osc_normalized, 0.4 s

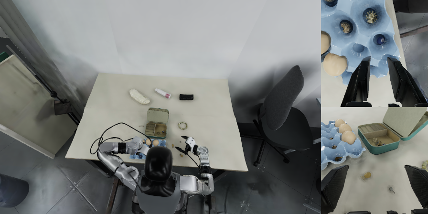R 290 -119 73, 45 84 -31, 88 -47 0, 82. L 201 142 69, 0 0 -100, -93 36 0, 24. Camera -145 -5 1119, 56 3 -83, 7 -100 1

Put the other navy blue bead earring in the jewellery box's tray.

[0.000, 0.000, 0.000, 0.000, 0.000, 0.000, -1.00, -0.041, -0.034, -0.157, -0.010, 0.004, 0.006, 0.56]
